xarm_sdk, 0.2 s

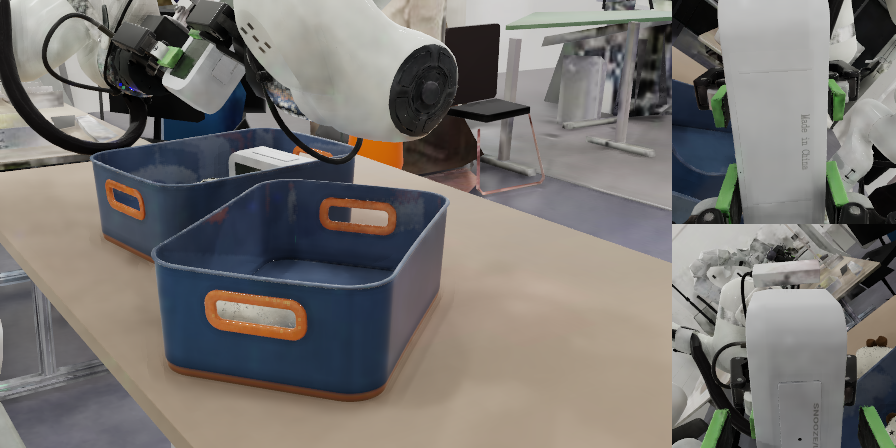R 436 86 223, 2 100 -1, 77 -2 -64, 74. L 416 126 197, -3 -100 4, -77 5 64, 47. Camera 34 -756 327, 51 80 -30, 84 -54 1
right.set_servo_cartesian([436.0, 85.6, 222.6, -90.8, -50.2, -0.4])
right.set_gripper_position(755)
left.set_servo_cartesian([416.1, 125.8, 197.2, 86.5, -50.3, 0.9])
left.set_gripper_position(483)

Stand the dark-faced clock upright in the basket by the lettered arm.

right.set_servo_cartesian([436.4, 88.9, 221.9, -90.8, -50.2, -0.4])
right.set_gripper_position(346)
left.set_servo_cartesian([416.2, 125.8, 197.0, 86.4, -50.3, 1.0])
left.set_gripper_position(82)
